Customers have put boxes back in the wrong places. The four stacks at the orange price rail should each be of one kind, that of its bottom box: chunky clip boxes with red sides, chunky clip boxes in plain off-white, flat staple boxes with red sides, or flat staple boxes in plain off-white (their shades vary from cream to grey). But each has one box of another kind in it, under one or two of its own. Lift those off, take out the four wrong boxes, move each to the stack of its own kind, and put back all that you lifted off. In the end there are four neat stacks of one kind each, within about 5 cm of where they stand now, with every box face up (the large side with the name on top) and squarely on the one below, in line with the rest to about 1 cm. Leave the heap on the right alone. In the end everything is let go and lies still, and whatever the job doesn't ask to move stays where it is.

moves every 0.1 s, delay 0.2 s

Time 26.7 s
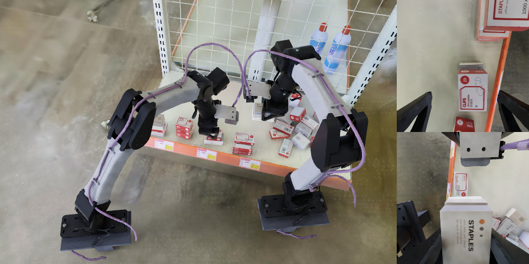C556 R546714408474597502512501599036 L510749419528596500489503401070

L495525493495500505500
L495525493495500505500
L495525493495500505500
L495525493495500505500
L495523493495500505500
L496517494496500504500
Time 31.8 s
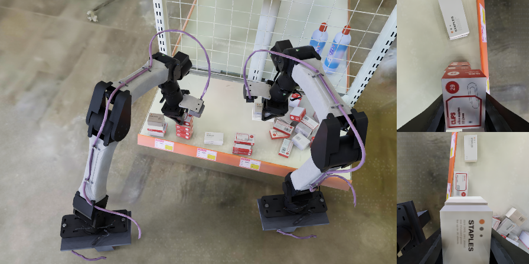C556 R546714408474597502512501599036 L482741422524597490467498406036

L496510503499497502490
L496509502498497502490
L496509502498497502490
L497509502499497502490
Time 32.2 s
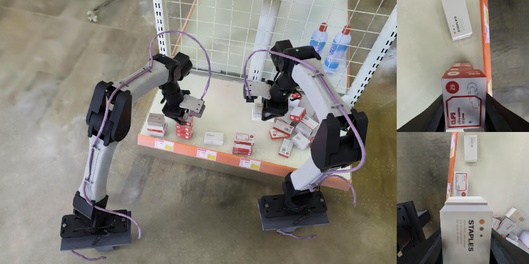C556 R546714408474597502512501599036 L483742423524597491467499406036

L497509503499497502490
L497509503499498502490
L497509502
R493508501498500499490 L497509501499499502529
R487516502497500499490 L498508500499499502529
R471528509499501499490 L497495499499500502525
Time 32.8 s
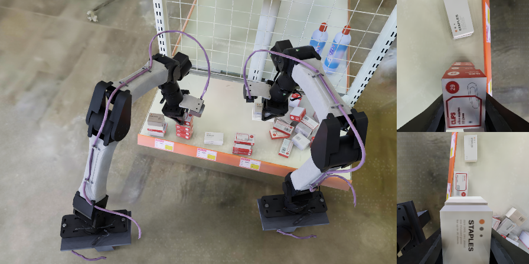C556 R546714408474597502512501599036 L482742423524597491469499405037

R457534517502502501490 L497483498
R444538525505504502490 L486463498499499501500
R437540531507506503490 L475447497499498501500
R441537529507505503490 L455452495499495501521
